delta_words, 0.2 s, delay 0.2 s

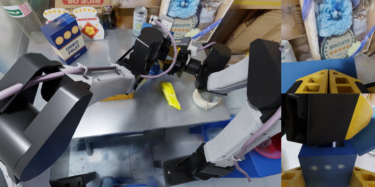R 128 439 360, -90 8 43, 43 1 90, 46. L 110 382 407, 43 17 89, 90 1 -43, 0. Camera 551, 8 91 41, 100 -9 0

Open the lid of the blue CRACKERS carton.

R right 2 down 1 away 2 cw 1 close 10 L up 4 tipaway 1
